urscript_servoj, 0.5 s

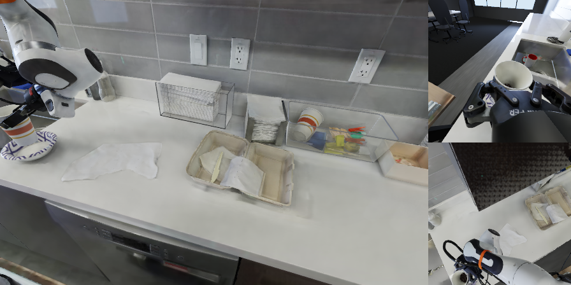R joints 5 10 20 -133 69 118 41, 371 387 308, -35 79 -50, 92 40 0, 80. Camera 26 -362 667, 75 21 -62, 29 -96 3
servoj([0.0949, 0.1753, 0.3442, -2.3175, 1.2046, 2.0548, 0.7224])
rq_move(23)

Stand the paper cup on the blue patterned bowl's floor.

servoj([0.0991, 0.2880, 0.3472, -2.3030, 1.2233, 2.1134, 0.6379])
rq_move(24)
